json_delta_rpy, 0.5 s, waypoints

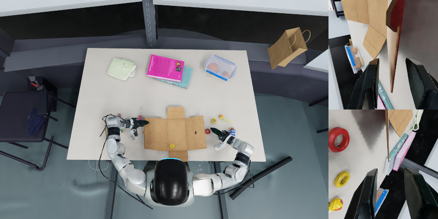R 287 -260 88, 60 68 -43, 7 49 87, 27. L 320 132 75, 17 -85 -50, -2 51 -86, 29. Camera 57 32 1079, 33 -1 -94, 2 -100 1

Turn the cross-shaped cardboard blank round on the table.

{"right": {"position": {"x": 29.6, "y": 41.7, "z": -25.1}, "rotation": {"roll": -0.2, "pitch": 1.9, "yaw": 10.8}}, "left": {"position": {"x": -10.5, "y": 43.2, "z": 17.3}, "rotation": {"roll": -3.4, "pitch": 3.4, "yaw": 6.1}, "grip": 0.36}}
